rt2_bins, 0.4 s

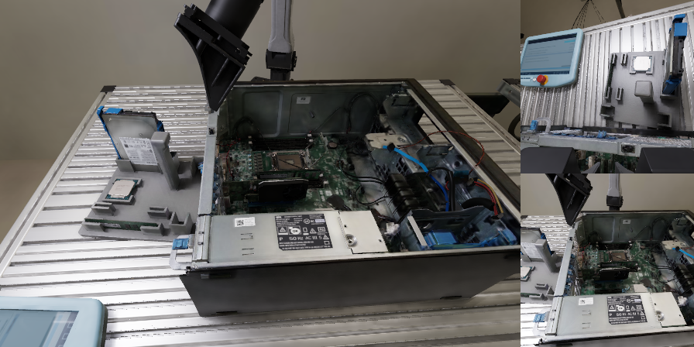R 443 48 233, 53 -37 -76, -82 -45 -35, 16. Camera 747 245 451, -64 -26 -73, -39 92 2

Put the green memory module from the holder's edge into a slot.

0 155 104 113 124 129 121 199
